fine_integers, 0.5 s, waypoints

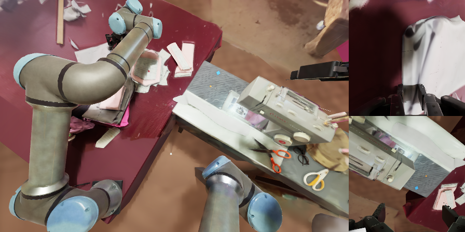R 371 -361 416, 47 0 -88, 3 100 2, 88. L 841 358 25, -6 65 -76, -37 69 62, 27. Camera 183 -8 699, 29 -2 -96, -2 -100 2
37057,-36135,41644,404,26519,145,8759,84150,35774,2455,-5758,28158,10619,2668

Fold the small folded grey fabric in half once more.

37058,-36136,41648,404,26518,144,8760,83985,36419,2711,-5791,28123,10600,2739
